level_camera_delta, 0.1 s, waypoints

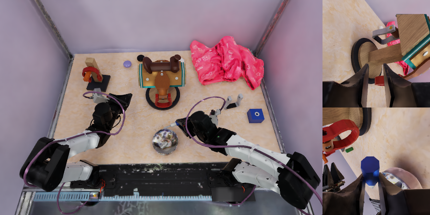R 63 840 390, -35 62 70, 31 78 -54, 22. L -181 803 510, 21 16 96, 54 -84 2, 22. Camera 951, -3 87 49, 100 3 0

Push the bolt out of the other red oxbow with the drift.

R540480570529520518485 L560510480481494452499
